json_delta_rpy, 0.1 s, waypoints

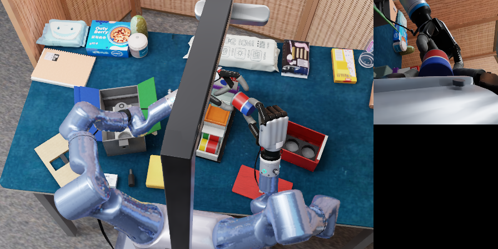R 362 -125 327, 61 79 -2, 18 -11 98, 45, tips -23 73 136, -29 136 135, -29 83 76, -47 87 73, -63 88 64. L 390 -86 331, -60 -80 6, 69 -48 54, 57, tips 33 71 137, 38 147 134, 36 85 76, 53 87 71, 71 91 66. Camera -339 -48 1463, 48 7 -87, 15 -99 0

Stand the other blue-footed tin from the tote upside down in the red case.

{"right": {"position": {"x": 5.5, "y": -17.6, "z": -15.8}, "rotation": {"roll": -5.8, "pitch": 5.7, "yaw": -1.8}, "grip": 0.20, "thumb": {"thumb_x": 0.0, "thumb_y": -0.1, "thumb_z": 0.0}, "index": {"index_x": 0.0, "index_y": -0.4, "index_z": -0.1}, "middle": {"middle_x": 0.0, "middle_y": 0.0, "middle_z": -0.1}, "ring": {"ring_x": 0.0, "ring_y": 0.0, "ring_z": -0.1}, "little": {"little_x": 0.0, "little_y": 0.0, "little_z": -0.1}}, "left": {"position": {"x": 24.8, "y": 33.0, "z": -4.3}, "rotation": {"roll": 1.1, "pitch": -0.8, "yaw": 0.1}, "grip": 0.66, "thumb": {"thumb_x": 0.0, "thumb_y": 1.0, "thumb_z": -0.2}}}
